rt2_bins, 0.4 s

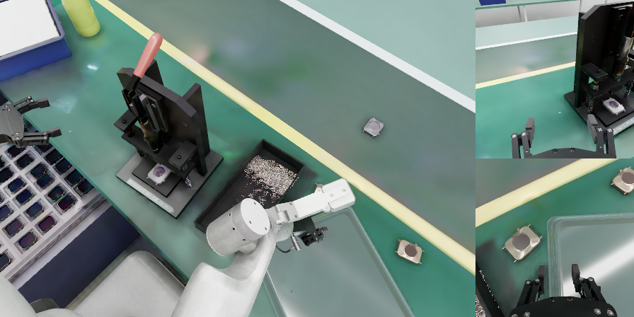R 488 -189 19, 62 -31 -72, -46 -89 -1, 35. L 259 313 164, 92 -29 -25, -30 -95 1, 71. Camera 234 -197 697, 34 30 -89, 66 -75 0

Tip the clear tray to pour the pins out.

0 128 128 127 127 128 128 255 128 128 128 128 128 128 0
